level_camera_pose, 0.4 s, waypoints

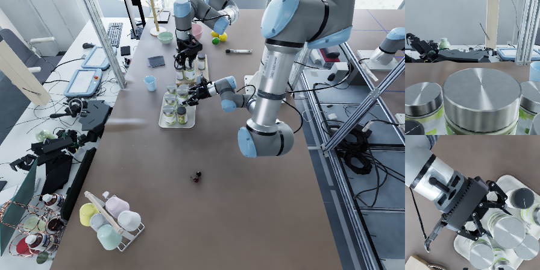R -93 715 954, 0 100 0, -83 0 -56, 36. L -126 910 903, -91 42 2, 2 0 100, 66. Camera 1018, -1 82 57, 100 1 0
R477679489500600500417500444036 L469727476409542502502500600066

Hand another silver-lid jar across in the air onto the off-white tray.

R480676493500600500404500472036 L468733476409542502502500600026
